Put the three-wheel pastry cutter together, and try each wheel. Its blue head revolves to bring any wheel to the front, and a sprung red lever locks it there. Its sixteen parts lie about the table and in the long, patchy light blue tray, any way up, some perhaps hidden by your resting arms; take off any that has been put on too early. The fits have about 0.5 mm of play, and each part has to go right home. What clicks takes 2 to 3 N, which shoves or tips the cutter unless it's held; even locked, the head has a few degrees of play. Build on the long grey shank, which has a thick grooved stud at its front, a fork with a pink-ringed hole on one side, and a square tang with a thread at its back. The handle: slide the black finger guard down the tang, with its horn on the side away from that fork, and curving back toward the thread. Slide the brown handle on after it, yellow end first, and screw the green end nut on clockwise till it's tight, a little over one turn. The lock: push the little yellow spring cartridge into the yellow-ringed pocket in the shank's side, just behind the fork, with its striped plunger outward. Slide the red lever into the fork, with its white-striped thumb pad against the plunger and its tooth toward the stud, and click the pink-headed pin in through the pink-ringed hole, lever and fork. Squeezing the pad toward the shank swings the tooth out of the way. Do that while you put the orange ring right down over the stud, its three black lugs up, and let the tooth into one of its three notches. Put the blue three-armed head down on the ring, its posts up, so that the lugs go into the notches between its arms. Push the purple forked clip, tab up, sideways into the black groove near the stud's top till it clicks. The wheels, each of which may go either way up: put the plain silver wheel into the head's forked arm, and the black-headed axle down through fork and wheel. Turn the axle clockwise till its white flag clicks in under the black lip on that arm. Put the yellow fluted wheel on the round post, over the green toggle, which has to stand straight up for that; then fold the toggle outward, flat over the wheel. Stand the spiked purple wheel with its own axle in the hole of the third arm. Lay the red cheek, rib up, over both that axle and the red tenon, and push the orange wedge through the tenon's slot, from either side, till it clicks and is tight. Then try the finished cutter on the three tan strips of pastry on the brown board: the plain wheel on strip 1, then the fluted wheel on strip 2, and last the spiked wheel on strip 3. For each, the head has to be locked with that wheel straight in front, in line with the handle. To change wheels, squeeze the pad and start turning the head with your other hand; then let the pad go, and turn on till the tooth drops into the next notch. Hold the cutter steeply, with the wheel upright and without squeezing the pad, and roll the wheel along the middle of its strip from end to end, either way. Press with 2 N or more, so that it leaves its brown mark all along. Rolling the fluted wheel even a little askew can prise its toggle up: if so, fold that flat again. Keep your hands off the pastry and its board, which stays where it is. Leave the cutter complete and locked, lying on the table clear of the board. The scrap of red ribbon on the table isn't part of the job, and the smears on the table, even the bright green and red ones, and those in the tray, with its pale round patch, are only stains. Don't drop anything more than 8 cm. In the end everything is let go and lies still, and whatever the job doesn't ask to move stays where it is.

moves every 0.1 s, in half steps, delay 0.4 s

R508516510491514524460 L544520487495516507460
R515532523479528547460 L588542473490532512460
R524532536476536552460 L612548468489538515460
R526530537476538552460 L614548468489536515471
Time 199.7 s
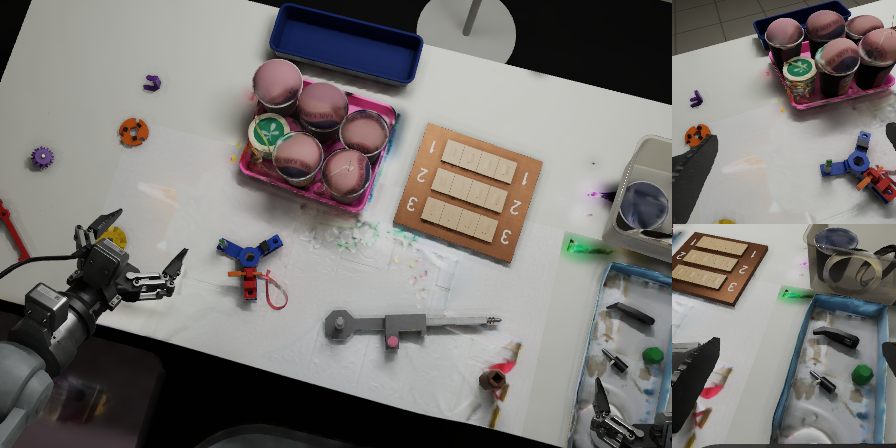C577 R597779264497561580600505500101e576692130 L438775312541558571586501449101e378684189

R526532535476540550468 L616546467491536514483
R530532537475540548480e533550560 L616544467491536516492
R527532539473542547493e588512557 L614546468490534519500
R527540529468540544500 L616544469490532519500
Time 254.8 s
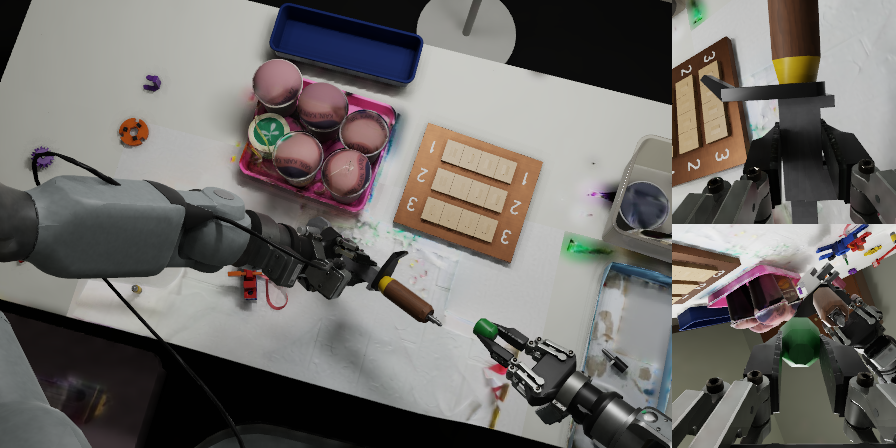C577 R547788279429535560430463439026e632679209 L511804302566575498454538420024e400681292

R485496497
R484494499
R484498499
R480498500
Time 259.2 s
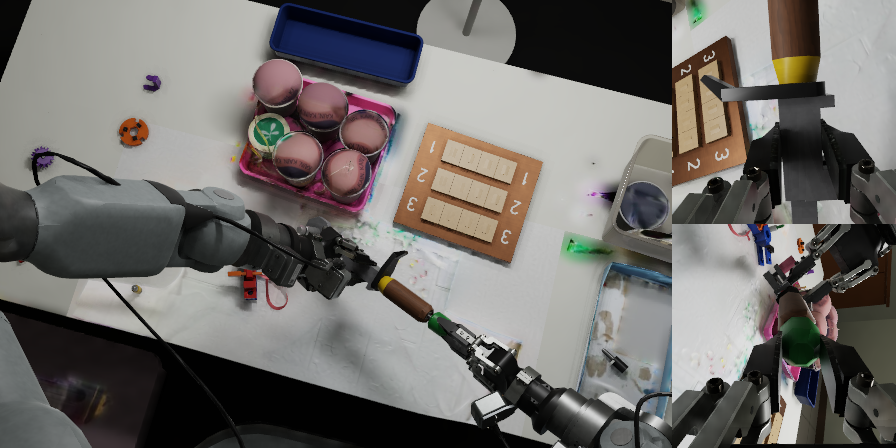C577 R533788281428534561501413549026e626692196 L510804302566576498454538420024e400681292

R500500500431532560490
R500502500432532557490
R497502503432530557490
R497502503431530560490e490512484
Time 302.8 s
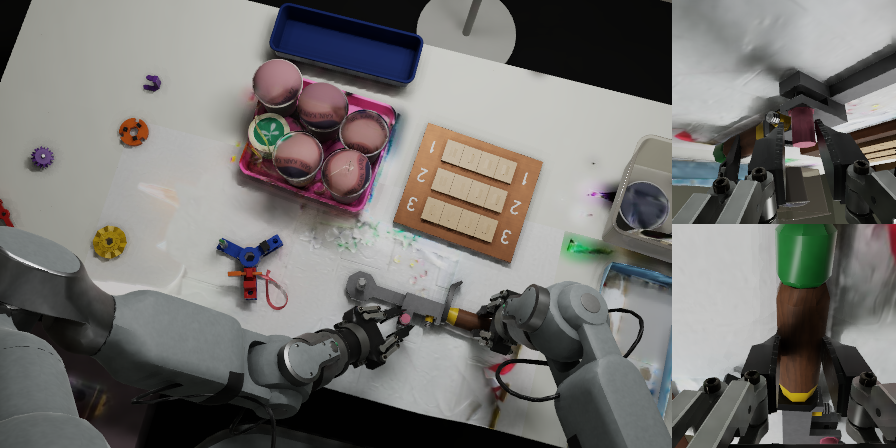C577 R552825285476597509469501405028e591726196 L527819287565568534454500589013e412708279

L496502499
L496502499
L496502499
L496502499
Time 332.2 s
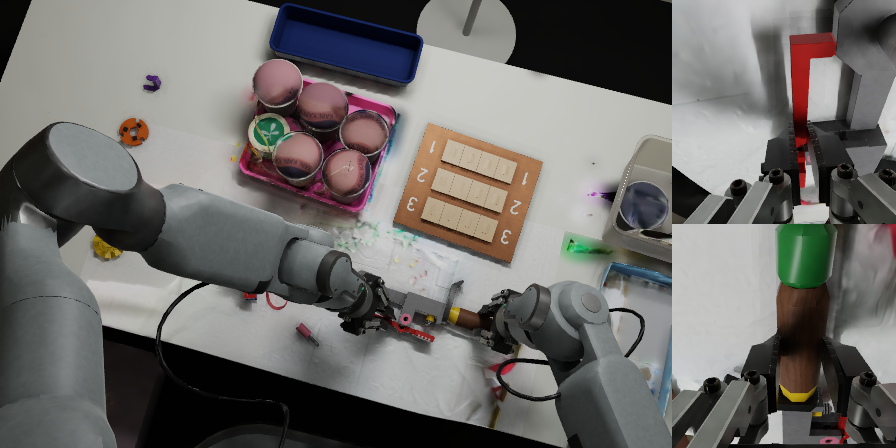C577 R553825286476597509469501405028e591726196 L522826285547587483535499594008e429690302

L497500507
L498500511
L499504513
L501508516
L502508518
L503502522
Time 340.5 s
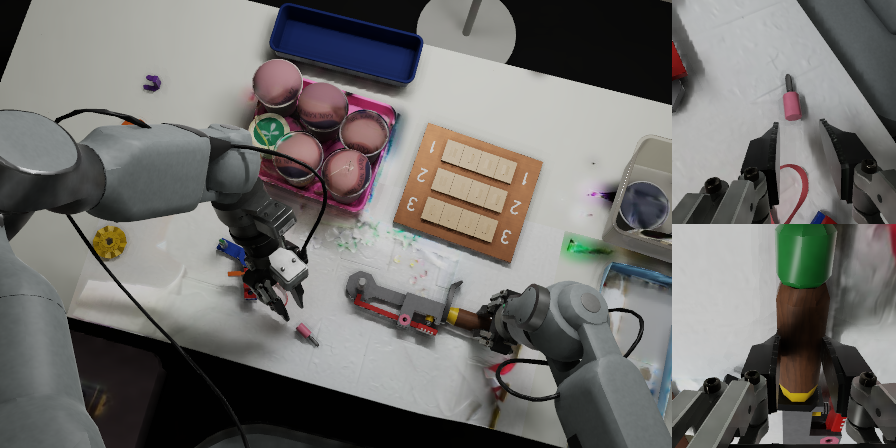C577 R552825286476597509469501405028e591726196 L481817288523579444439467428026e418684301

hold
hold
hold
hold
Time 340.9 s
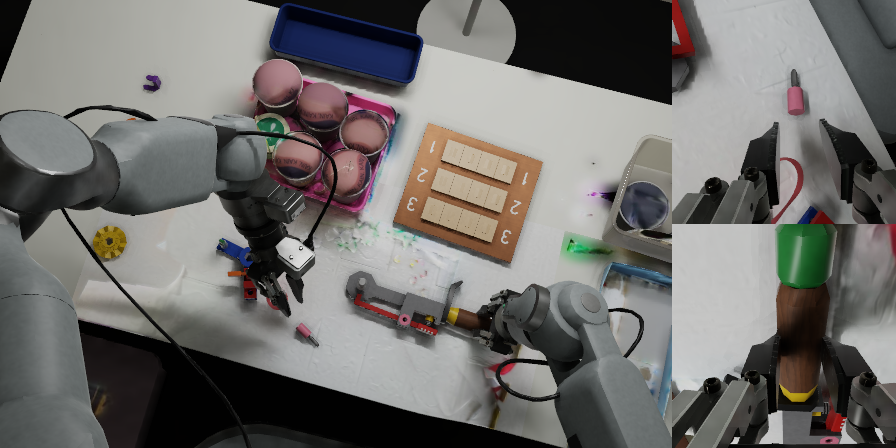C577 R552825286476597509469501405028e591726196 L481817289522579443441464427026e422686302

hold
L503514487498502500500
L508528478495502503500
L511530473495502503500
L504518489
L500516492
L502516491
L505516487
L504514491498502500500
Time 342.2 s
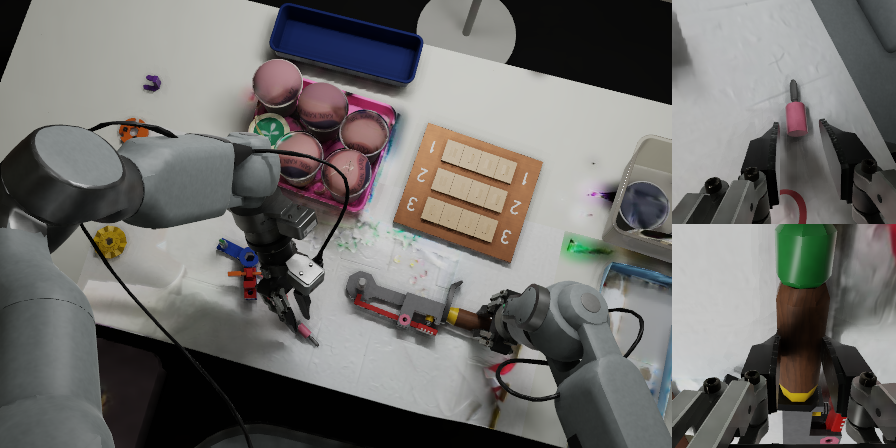C577 R552825286476597509469501405028e591726196 L483825283519578440441461429026e427691300

L503508495
L502506498
hold
hold
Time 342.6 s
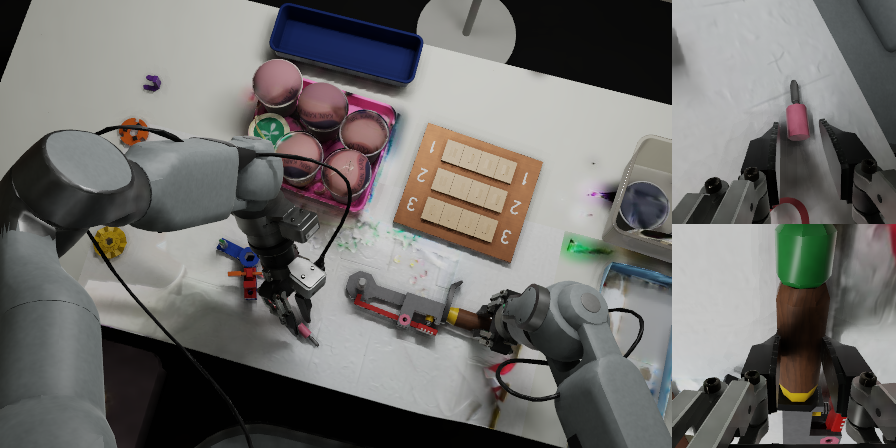C577 R552825286476597509469501405028e591726196 L484826282519577440441460430026e428693300

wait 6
L500502498
L500500498
L500500498502500500475
L498500500500500500475
L498500500500500500484
L498500502500500500486
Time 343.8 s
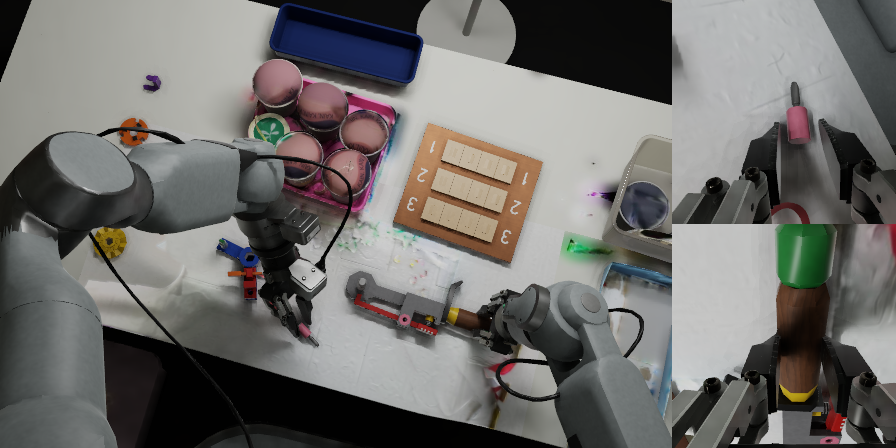C577 R552825286476597509469501405028e591726196 L484827282519577440441460430025e428693300

L502500500500500500486
L500500500500500500486
hold
hold
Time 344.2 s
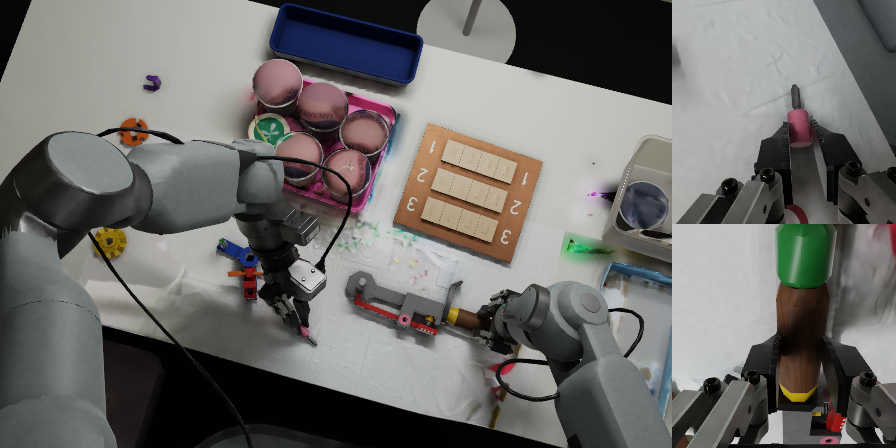C577 R552825286476597509469501405028e591726196 L484827282519578440441460430014e427692300

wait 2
L502470502504504499490
L504440501506506499490
L521440504524526497490
L533458501540544496490
L549464490542556493490
L547472490542560495490
L547476492540562494490
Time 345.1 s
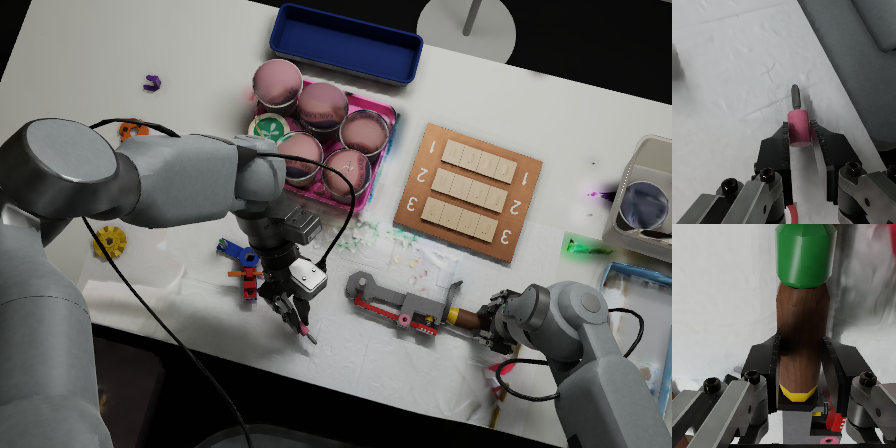C577 R552825286476597509469501405028e591726196 L484820284514583446437465431014e426686303

L547476492538562494490
L544478495535562493490
L546478494533564491490
L544478495530564489490
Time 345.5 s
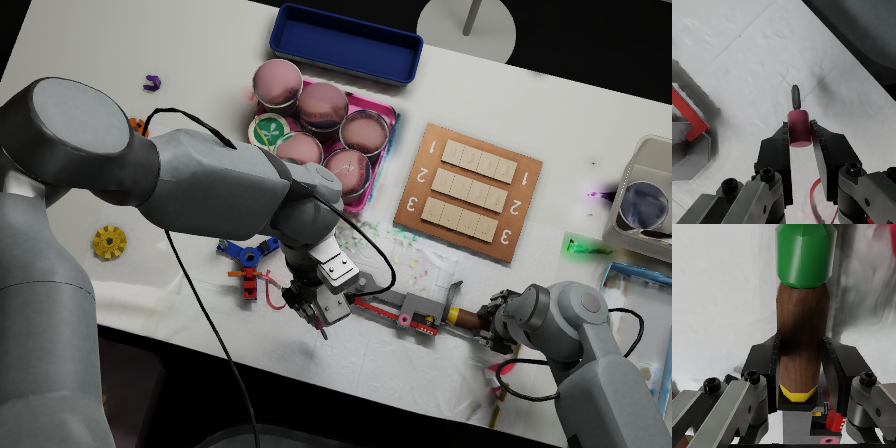C577 R552825286476597509469501405028e591726196 L493815285500596472412486455014e433675309

L546478494530564487490
L544480495530564486490
L542480495529564484490e535488501
L540482496531562481490e518498498
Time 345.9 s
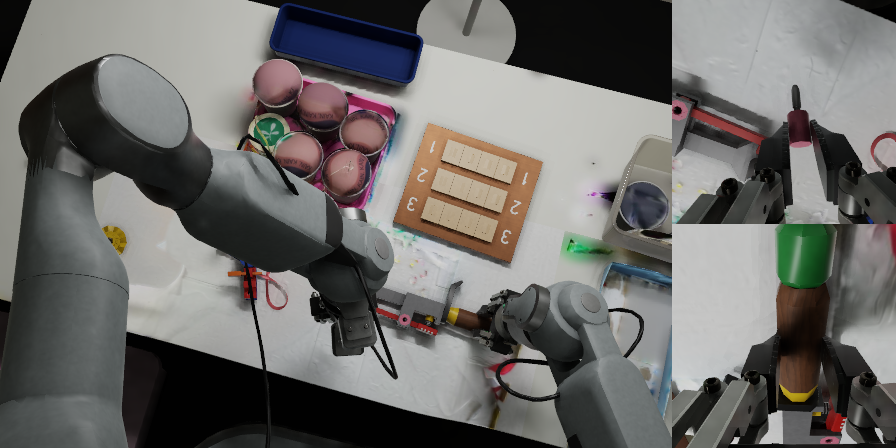C577 R552825286476597509469501405028e591726196 L502811286499600498400499496014e447669312

L537484492530558477490
L534484487531556475490
L531484491535554474490
L529488492537554474490e509528492
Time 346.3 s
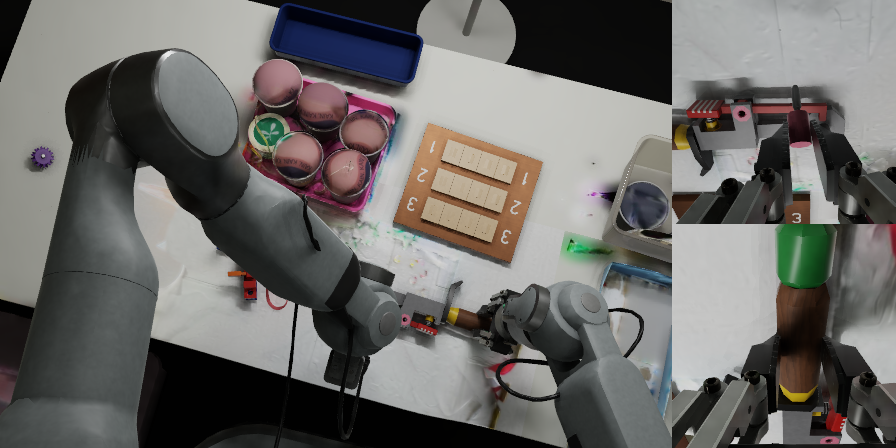C577 R552825286476597509469501405028e591726196 L513807288515597519409506541014e457665313

L525490495539552471490e496544491
L513508495530538475490
L507524496523530483490
L504544501515516493490e476560485
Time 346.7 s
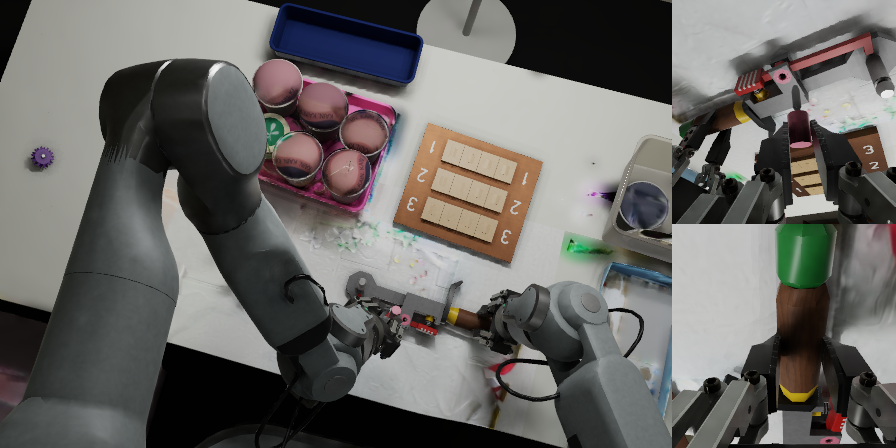C577 R552825286476597509469501405028e591726196 L523802287545584531435507576014e463666312

L498562500506504499490e452568484
L497540503
L500514500
L502500502
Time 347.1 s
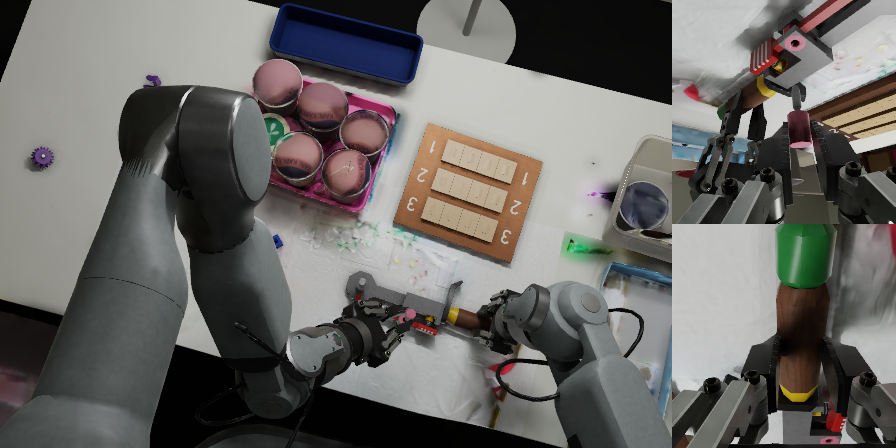C577 R552825286476597509469501405028e591726196 L526806286563571532455500589014e463675309

hold
hold
hold
hold
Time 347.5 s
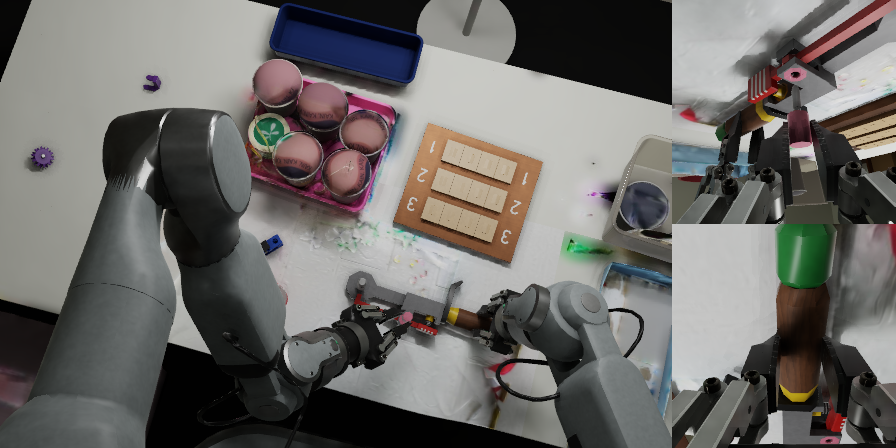C577 R552825286476597509469501405028e591726196 L526811287563570533453500588014e458682308

L500504500
L500506502
L500512500e456520495
L500514500e443526494
L497516503
L504514499
L502514500e461524488
L500516500e448528486
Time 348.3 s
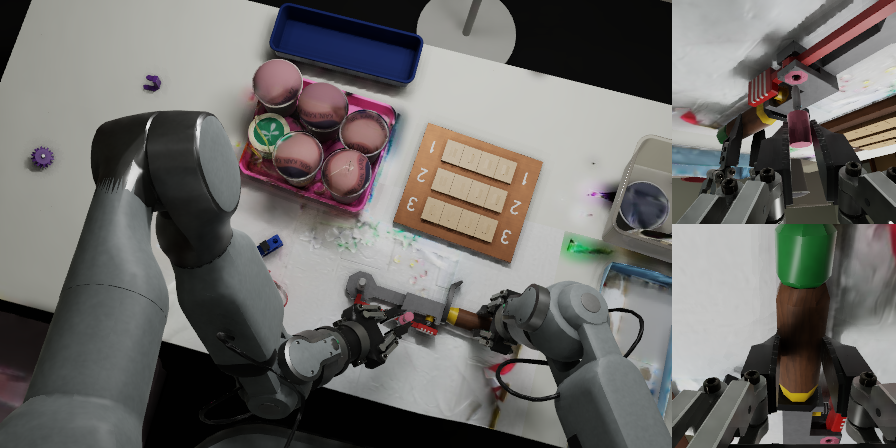C577 R552825286476597509469501405028e591726196 L526813287563571533453500588014e453685307

L500516502
L500516500
L500512500e464522485
L498512498e454524483
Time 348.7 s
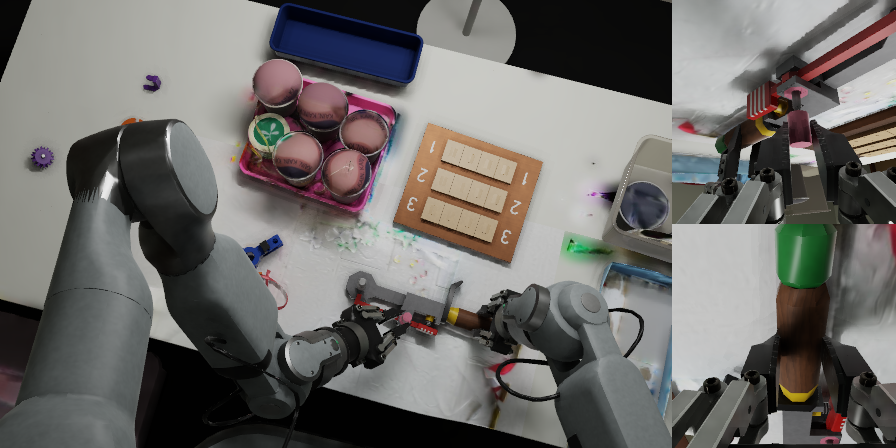C577 R552825286476597509469501405028e591726196 L526816287563570533454500589014e447689305

L496510499
L496512499
L495512497
L495512497e477516487
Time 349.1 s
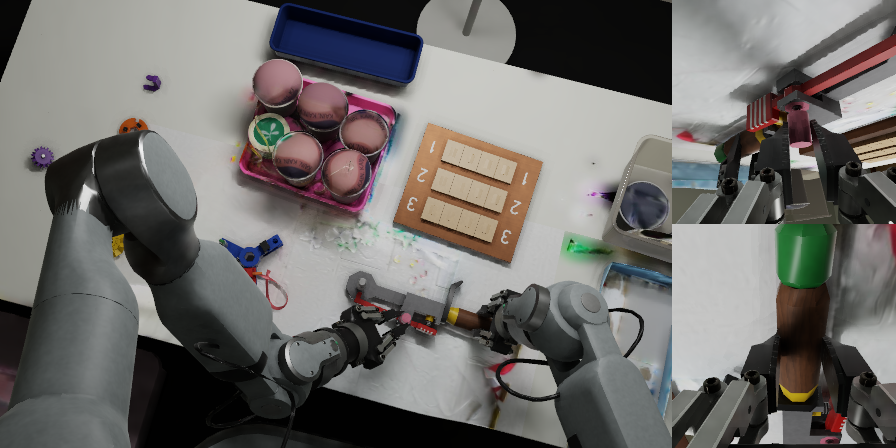C577 R552825286476597509469501405028e591726196 L526818287563570533453500589014e442692303

L500500500
L500500500500500500490
L498500498
L498500498
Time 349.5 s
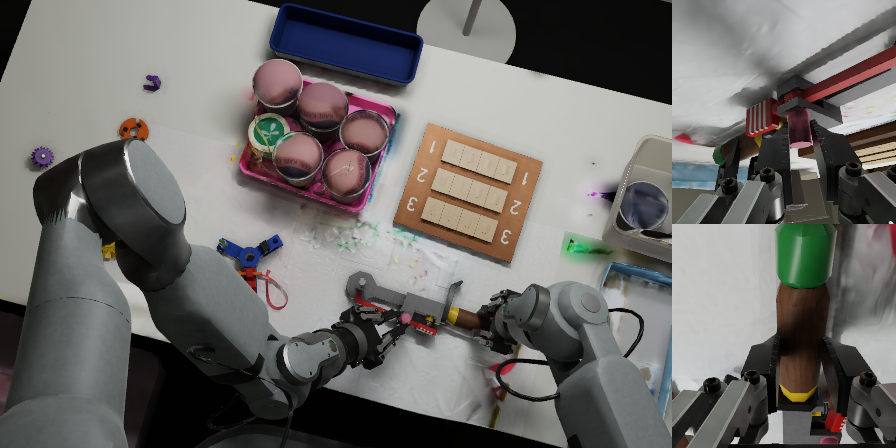C577 R552825286476597509469501405028e591726196 L526819287563570534453500588014e438694301

hold
Le511496504
L500500500500500500514
L500500500500500500509e496502499
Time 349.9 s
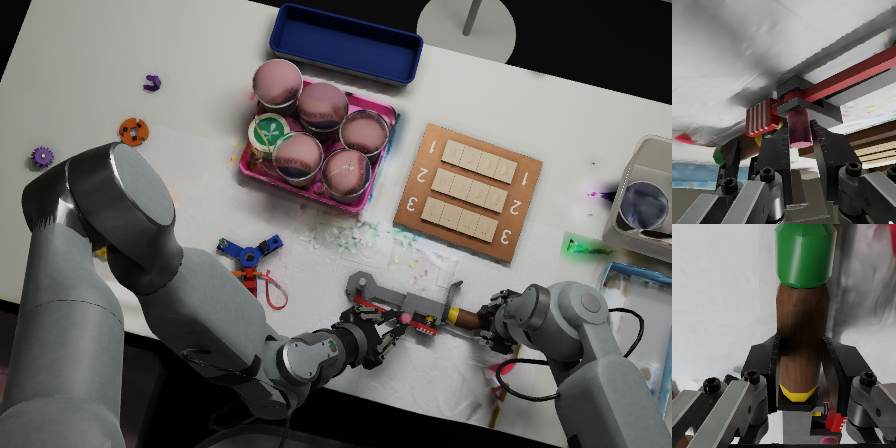C577 R552825286476597509469501405028e591726196 L526819287563570534454500589014e437695301

L500500500500500500507e491504496
hold
hold
hold
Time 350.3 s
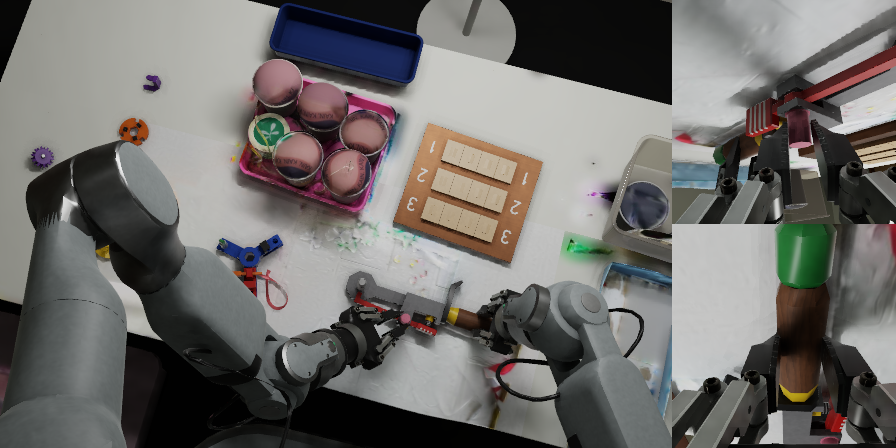C577 R552825286476597509469501405028e591726196 L526819287564570534454500589022e437695301

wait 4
R500500500500500500514
R500500500500500500511
R500500500500500500509
hold
hold
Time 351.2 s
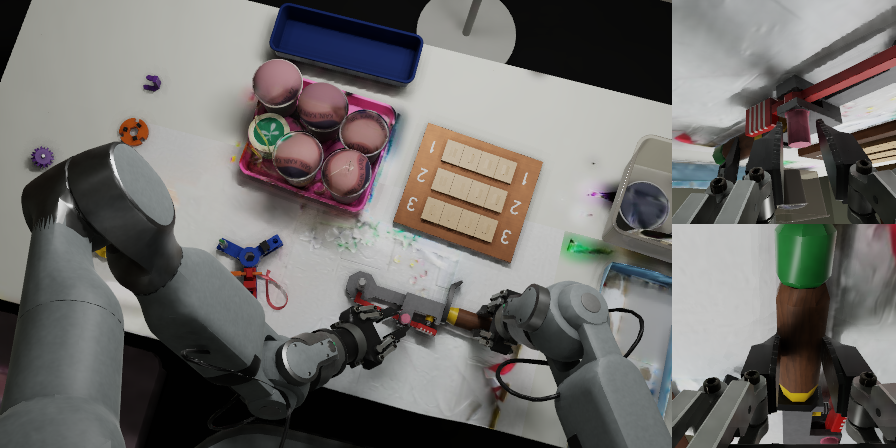C577 R552825286476597509469501405028e591726196 L526819287564570534453500588022e436695300

hold
hold
hold
hold
